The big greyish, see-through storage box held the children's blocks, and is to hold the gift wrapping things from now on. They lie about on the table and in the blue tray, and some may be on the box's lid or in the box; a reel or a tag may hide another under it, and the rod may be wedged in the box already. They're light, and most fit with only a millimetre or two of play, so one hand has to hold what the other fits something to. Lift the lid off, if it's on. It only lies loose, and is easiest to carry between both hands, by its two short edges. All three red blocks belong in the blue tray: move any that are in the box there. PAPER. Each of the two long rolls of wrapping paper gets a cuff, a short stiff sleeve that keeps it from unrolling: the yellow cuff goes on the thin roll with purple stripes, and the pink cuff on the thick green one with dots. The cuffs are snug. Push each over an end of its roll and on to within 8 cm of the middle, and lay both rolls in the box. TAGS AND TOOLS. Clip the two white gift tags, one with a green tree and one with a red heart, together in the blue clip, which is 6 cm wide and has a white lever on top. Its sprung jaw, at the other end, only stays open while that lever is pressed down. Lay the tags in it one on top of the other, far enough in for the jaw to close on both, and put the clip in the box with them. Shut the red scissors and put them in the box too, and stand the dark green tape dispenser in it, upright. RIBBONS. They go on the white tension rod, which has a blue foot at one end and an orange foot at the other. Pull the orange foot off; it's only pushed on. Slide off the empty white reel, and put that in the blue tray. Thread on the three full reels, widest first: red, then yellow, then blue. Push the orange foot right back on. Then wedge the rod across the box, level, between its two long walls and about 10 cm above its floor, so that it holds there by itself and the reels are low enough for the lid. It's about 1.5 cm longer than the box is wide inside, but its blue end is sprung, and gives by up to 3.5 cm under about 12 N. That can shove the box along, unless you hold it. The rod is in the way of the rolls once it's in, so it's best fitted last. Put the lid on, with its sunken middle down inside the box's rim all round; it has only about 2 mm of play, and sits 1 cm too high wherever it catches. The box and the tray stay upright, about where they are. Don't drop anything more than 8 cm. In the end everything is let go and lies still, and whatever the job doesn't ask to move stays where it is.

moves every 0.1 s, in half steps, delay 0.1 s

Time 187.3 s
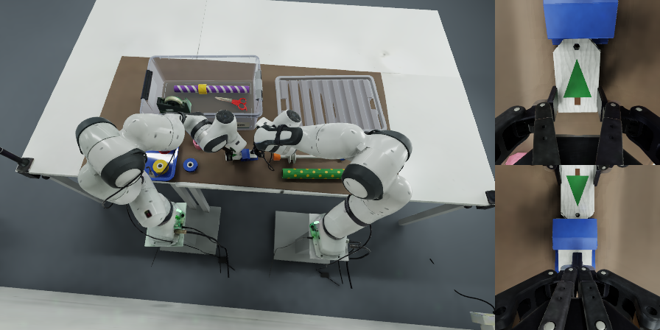C567 R508789390456590496489498599001e589658319 L480792387500600500510500401045e407657326

R495546490 L526504496
R495546490 L524504496
R495546490 L524502496
R495546490 L520502495
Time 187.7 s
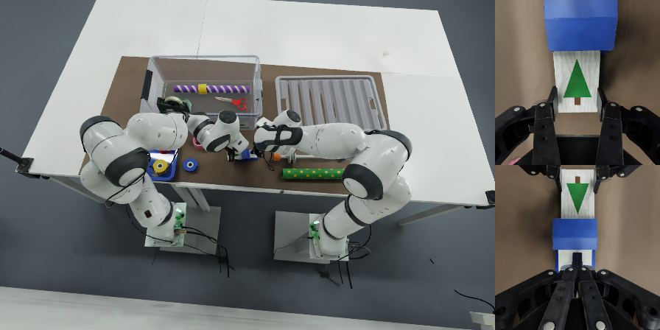C567 R508789390456590496489498599001e589658319 L482792388499600499510499400045e409657327

R495546490 L516500495
R495546490 L514500495
R495546490 L512500493
R495546490 L512500493
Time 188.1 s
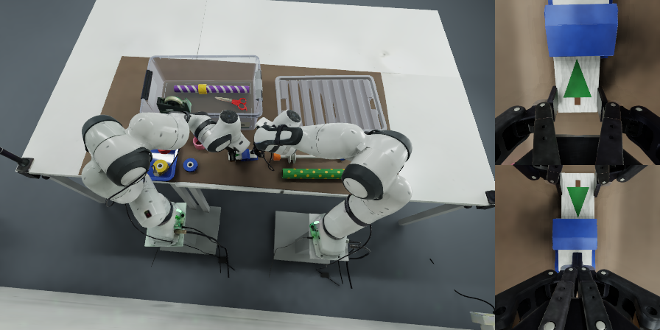C567 R508789390456590496489498599001e589658319 L483793388499600499510499400045e410657327

R495546490 L510500493
R495546490 L510500495
R495546490 L506500500
R495546490
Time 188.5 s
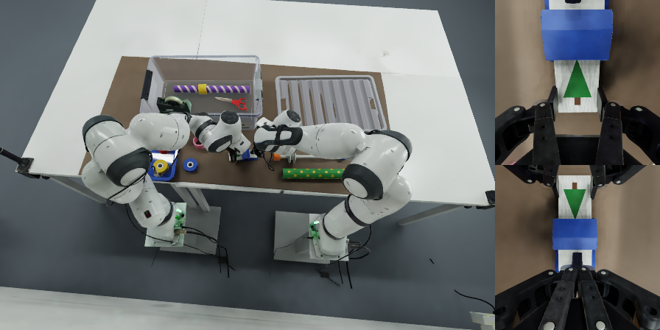C567 R508789390456590496489498599001e589658319 L484793386500600499512499401045e410657327

R495546490
R495546490
R495546490
R495546490
